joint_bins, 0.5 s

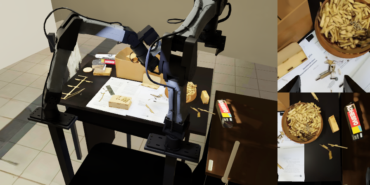R joints -14 77 97 -85 -6 -12, 269 -321 313, 44 1 -90, 0 -100 -1, 93. L joints -50 113 93 -35 -4 -6, 336 -111 150, 41 -40 -82, -68 -73 2, 47. Camera -636 -347 712, 78 26 -57, 32 -95 0

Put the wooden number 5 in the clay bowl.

128 128 128 128 128 128 245 142 92 104 112 125 121 145
